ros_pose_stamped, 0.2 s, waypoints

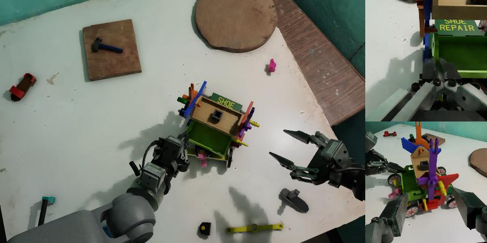R 399 -63 205, 50 73 -46, 85 -52 10, 60. L 449 145 79, 80 -34 -49, -39 -92 1, 5. Camera 183 140 922, 33 2 -94, 6 -100 0
right_pose: {position: {x: 0.3987, y: -0.0630, z: 0.2053}, orientation: {x: -0.734, y: -0.438, z: -0.472, w: 0.215}}
right_gripper: {position: 0.0597}
left_pose: {position: {x: 0.4492, y: 0.1447, z: 0.0795}, orientation: {x: 0.847, y: -0.168, z: 0.495, w: 0.102}}
left_gripper: {position: 0.0050}

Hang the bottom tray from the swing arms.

right_pose: {position: {x: 0.3985, y: -0.0636, z: 0.2056}, orientation: {x: -0.735, y: -0.437, z: -0.472, w: 0.216}}
right_gripper: {position: 0.0603}
left_pose: {position: {x: 0.4548, y: 0.1437, z: 0.0768}, orientation: {x: 0.849, y: -0.170, z: 0.490, w: 0.103}}
left_gripper: {position: 0.0000}
